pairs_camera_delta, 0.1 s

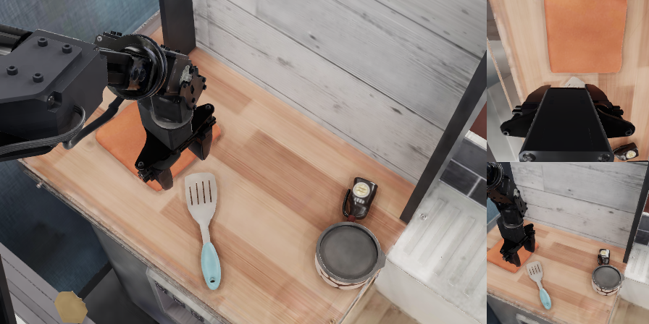R -66 1 697, 0 49 87, 69 -63 36, 41. Camera 669, 0 -48 -88

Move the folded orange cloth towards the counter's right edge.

position x=-48 y=-9 z=+13 rotation rx=+0.1 ry=-1.2 rz=-2.4 grip=+1
